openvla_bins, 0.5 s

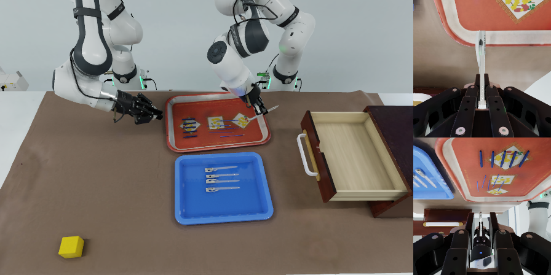R -175 -84 944, 81 25 52, -12 -81 58, 20. L 222 -103 992, 57 43 70, -12 -80 59, 8. Camera 875, 2 -59 -81

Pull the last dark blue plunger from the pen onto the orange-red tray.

128 128 128 128 128 128 58 103 171 106 125 109 145 0
